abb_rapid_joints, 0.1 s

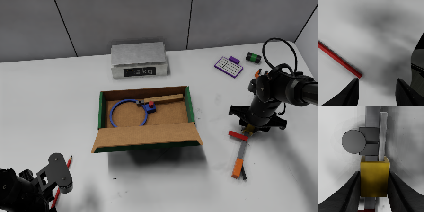R joints 0 110 -60 -3 40 29, 336 -305 21, 8 -5 -100, -43 -90 1, 28. L joints -18 73 -25 -7 42 47, 159 216 71, 4 -12 -99, -91 -41 1, 39. Camera 12 -8 677, 54 -6 -84, -10 -99 0
T_ROB_R: MoveAbsJ [0.1,109.8,-60.4,-3.2,40.2,28.9], vmax, fine, tool0;
T_ROB_R: g_MoveTo 27.6;
T_ROB_L: MoveAbsJ [-18.1,73.0,-24.9,-6.7,42.4,46.9], vmax, fine, tool0;
T_ROB_L: g_MoveTo 39.3;

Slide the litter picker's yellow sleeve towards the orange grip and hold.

T_ROB_R: MoveAbsJ [-0.1,109.3,-60.2,-3.1,40.5,28.0], vmax, fine, tool0;
T_ROB_R: g_MoveTo 16.2;
T_ROB_L: MoveAbsJ [-18.0,73.1,-24.7,-6.8,42.1,47.0], vmax, fine, tool0;
T_ROB_L: g_MoveTo 39.6;
